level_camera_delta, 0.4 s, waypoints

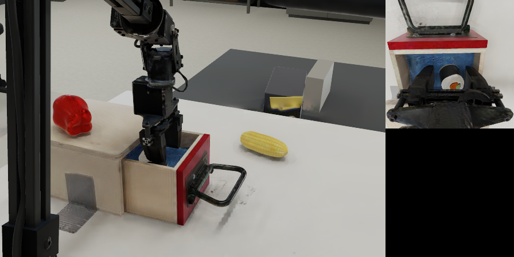R -41 303 554, 0 100 -2, -36 -2 -93, 44. Camera 399, 0 45 90, 100 0 0

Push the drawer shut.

R550480489503502500501
